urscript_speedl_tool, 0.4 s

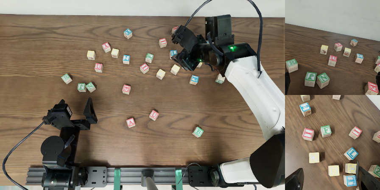R 142 580 363, -44 76 49, 60 -16 79, 58. L -213 607 182, 2 15 99, 98 -20 1, 96. Camera 787, 2 95 32, 100 -2 0

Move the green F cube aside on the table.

speedl(in_tool([-0.004, 0.012, 0.110, 0.21, -0.13, -0.08]), a=5) # right
rq_move(116) # right
speedl(in_tool([0.000, 0.000, 0.000, 0.00, 0.00, 0.00]), a=5) # left
rq_move(0) # left
